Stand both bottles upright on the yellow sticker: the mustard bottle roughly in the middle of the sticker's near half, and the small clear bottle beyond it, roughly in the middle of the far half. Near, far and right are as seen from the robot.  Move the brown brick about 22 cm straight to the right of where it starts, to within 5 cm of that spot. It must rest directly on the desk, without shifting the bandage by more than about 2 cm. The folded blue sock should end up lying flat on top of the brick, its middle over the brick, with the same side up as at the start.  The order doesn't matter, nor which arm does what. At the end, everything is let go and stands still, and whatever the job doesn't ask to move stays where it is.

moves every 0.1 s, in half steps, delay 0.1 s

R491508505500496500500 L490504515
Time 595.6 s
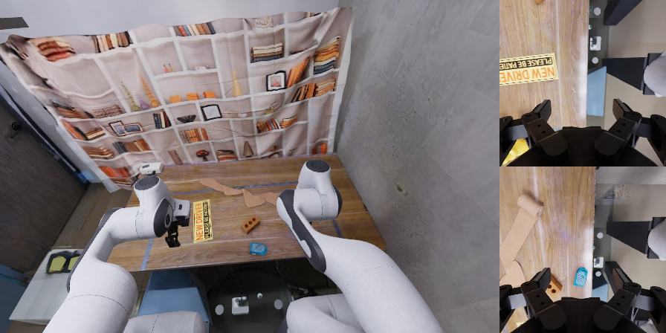C545 R549693361499600501508501400085e561610243 L425696347502600499511498401085e437610232

R483516510500494500500 L480508532
R468530521500490500500 L463516560
R459536526500488500500 L453520575
R448546534500484500500 L443524592
R441552538500480500500 L438526602
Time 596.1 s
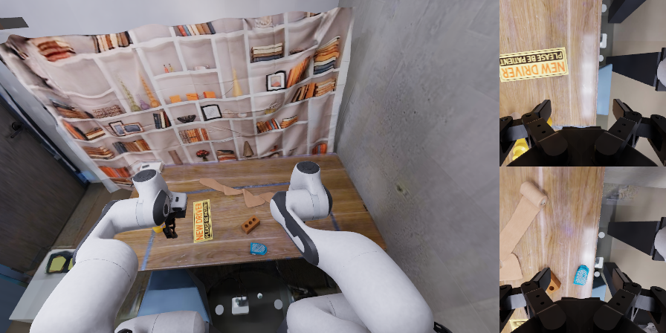C545 R542699365499600501516501401085e561608250 L417700360502600499511499401085e435605246

R435558543500480500500 L436526608
R435558543500480500500 L436526608500500502500
R433556543500478500500 L436524606
R433558543498478500500 L436526606
R433560543498478500500 L436528606
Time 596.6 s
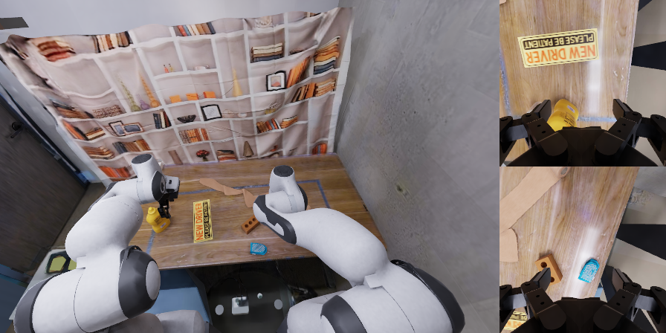C545 R525714375500600501536501407085e557603270 L400707387501600499512499401085e429604278

R435560545500478500500 L438528608
R437560543500478500500 L438528606
R439562541500478500500 L436528604500502500500
R439566541500478500500 L432534601
R441568542500478498500 L433538599
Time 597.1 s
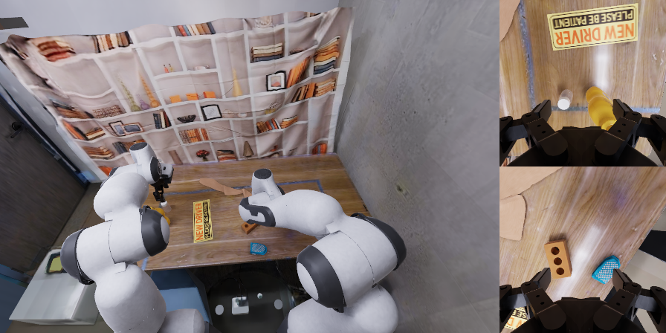C545 R508731385499600500554500416085e550604294 L383715414500600500511500401085e422615306

R448564534500480498500 L429548591
R454560533500482500500 L428552585500500500500
R469552525500488500500 L437554557
R478548518500492500500 L449552539
R485534510 L468540519
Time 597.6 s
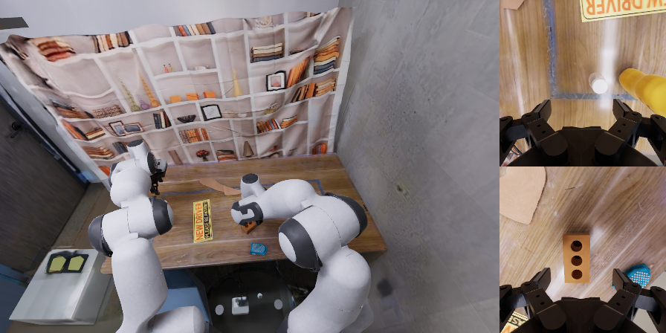C545 R497747393500600499567499425085e543611312 L365729433500600500511500401085e413633327

R489524507 L476528513
R495510506 L491512507
R498504504 L500502504
hold
hold
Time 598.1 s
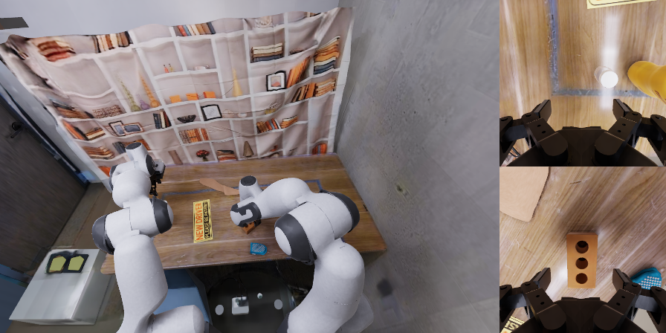C545 R495751394500600499568500426085e541614316 L361734435500600500511500401085e410639330

hold
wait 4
R500508500 L503508492500476500500
R500518500 L508514485500452500500
R500530500 L510518481500446502500
R500536500 L512516481500448502500
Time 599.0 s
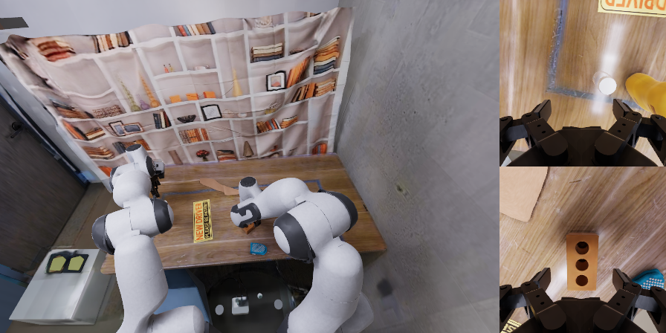C545 R495753394500600499568500426085e541615318 L362736433501600499534499406085e411638330

R500538500 L510516481500446502500
R500540500 L508518479500446502500
R500534500 L508518481502446502500
R500528502 L510516481502446502500
R500518502 L510516481500446502500
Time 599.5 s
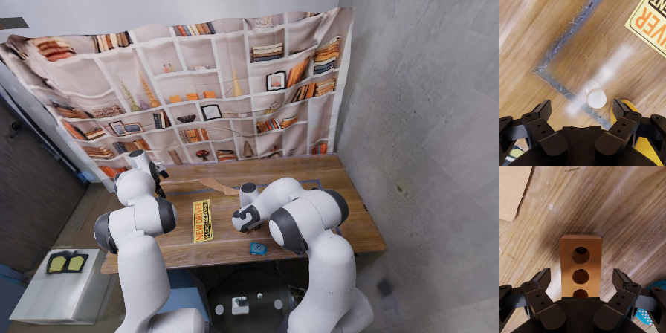C545 R495763393500600499568500426085e538619324 L364740428500600500576499435085e415635329

R500514500 L510516481500446500500
R500508500500500500460 L510518483500448500500
R500504500500500500460 L506520481500448502500
R500500500500500500460 L506536485500462502500
R500500500500500500460 L507554489502476502500
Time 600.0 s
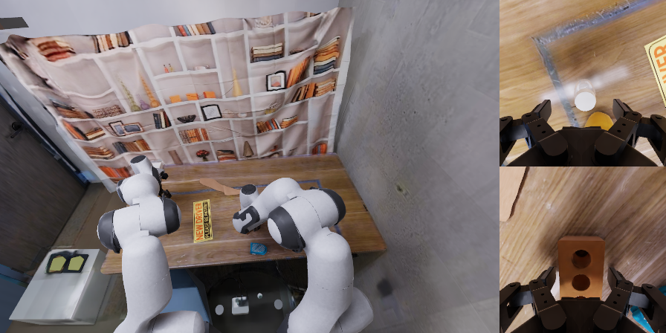C545 R495766394500600500568500426067e538621325 L367746423501600499597499478085e419634329

R500500500500500500460 L503566494502488502500
R500500500500500500460 L498564500
R500500500500500500460 L500542504
R500500500500500500460 L500528504
R500500500500500500460 L498512502500500500460
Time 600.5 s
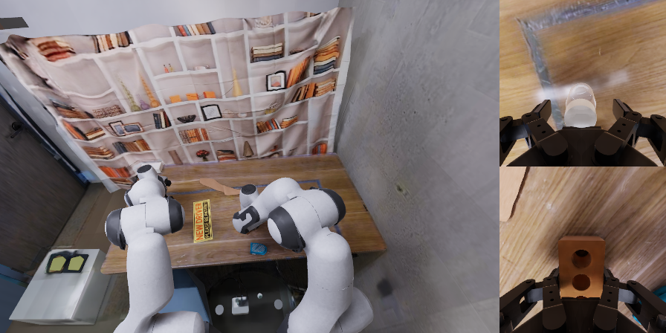C545 R495766394500600500568500426048e538620325 L368760422500600500599500485085e419638332

L498506504500500500460
L498502504500500500460
L498500502500500500460
L500500500500500500460
L500500502500502500460
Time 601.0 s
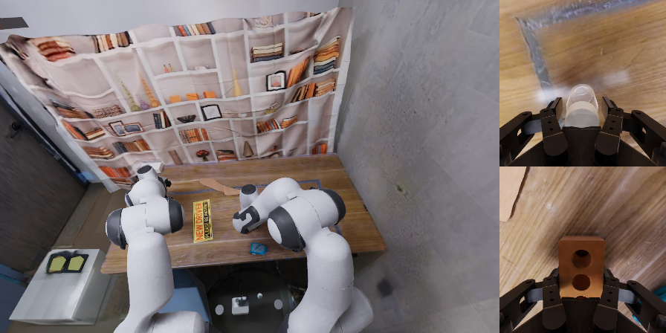C545 R495766394500600500568500426048e538620325 L367761422500600499599500485050e419639333

L500500502500500500460
L498500502500500500462
L500500500500500500463
L500500500500500500463
R504480500 L504484500
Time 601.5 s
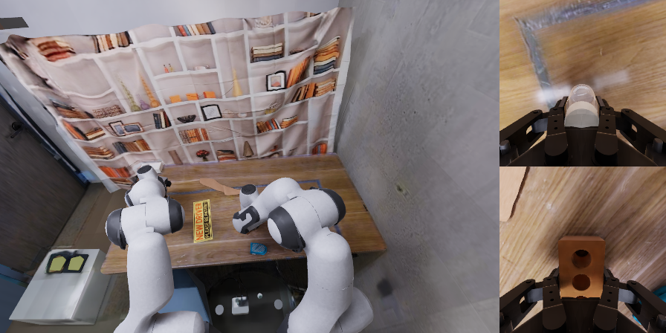C545 R495766394500600500568500426048e538620325 L367761422500600499599500485037e419639332

R508460501 L508466501
R538440500 L536450500
R563436499 L559448496
R598460503 L591468496
R612480506 L603484495
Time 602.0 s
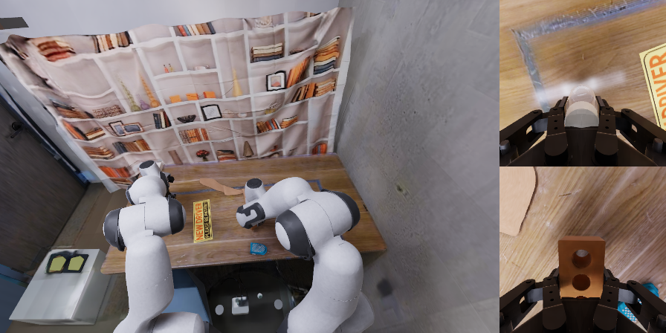C545 R505755395500600500567500426048e543615318 L377751422501600500599499485037e423633329

R620498507 L609498496
R616498509 L609500498
R612500508 L605502498
R612504508 L603504497
R596520507 L587512498
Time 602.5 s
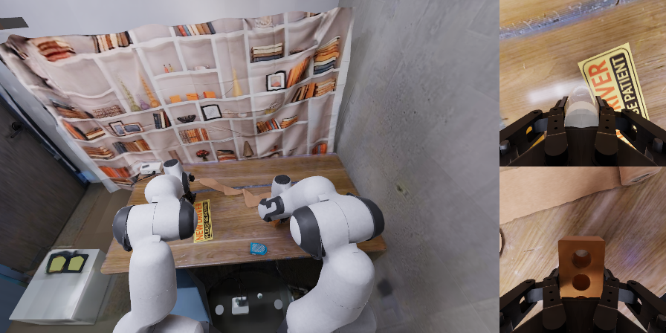C545 R536754398500600500567499426048e552612316 L406751422501600499599499485037e434628325

R578534505 L573520498
R536542504 L538528500
R514538504 L516530502
R498516502 L500518502
L500504502
